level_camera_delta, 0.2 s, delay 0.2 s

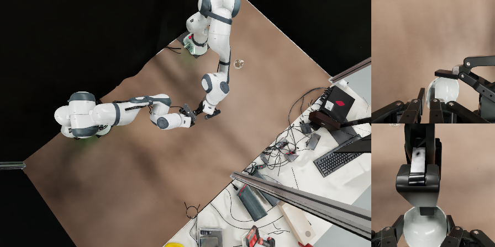R 46 1255 280, 50 82 28, 50 0 -87, 67. L 70 1248 291, -42 87 -25, -76 -49 -44, 12. Camera 1445, 0 98 18, 100 0 0

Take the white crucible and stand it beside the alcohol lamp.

R500500500500500500460 L500501501501500500488
